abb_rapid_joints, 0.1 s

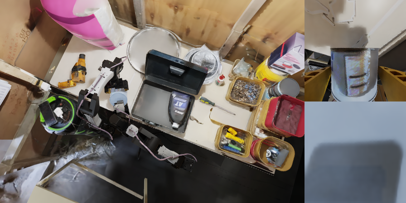R joints 79 133 69 33 45 23, 209 214 15, 80 47 -38, 51 -86 0, 35. L joints -1 105 80 -83 11 -30, 264 245 105, -29 -18 -94, 51 -86 0, 91. Camera 57 -75 1419, 17 7 -98, 37 -93 0
T_ROB_R: MoveAbsJ [79.4,133.5,68.6,32.9,44.6,23.1], vmax, fine, tool0;
T_ROB_R: g_MoveTo 35.2;
T_ROB_L: MoveAbsJ [-1.0,104.6,80.3,-83.2,10.7,-30.0], vmax, fine, tool0;
T_ROB_L: g_MoveTo 90.5;

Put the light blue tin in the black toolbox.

T_ROB_R: MoveAbsJ [81.2,131.8,69.6,27.7,46.0,25.5], vmax, fine, tool0;
T_ROB_R: g_MoveTo 36.4;
T_ROB_L: MoveAbsJ [-1.5,103.6,79.6,-82.6,10.2,-29.6], vmax, fine, tool0;
T_ROB_L: g_MoveTo 88.4;
